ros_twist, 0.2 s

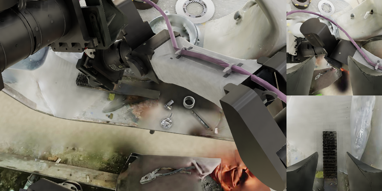R 312 226 66, 5 81 -59, 100 -7 -1, 48. L 255 141 345, 83 -31 -46, -15 -92 35, 57. Camera -11 20 685, 41 12 -90, 16 -99 -6

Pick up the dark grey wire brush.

right_twist: {linear: {x: -0.012, y: 0.019, z: -0.037}, angular: {x: 0.00, y: 0.01, z: 0.02}}
right_gripper: {position: 0.048}
left_twist: {linear: {x: 0.000, y: 0.000, z: 0.000}, angular: {x: 0.00, y: 0.00, z: 0.00}}
left_gripper: {position: 0.056}
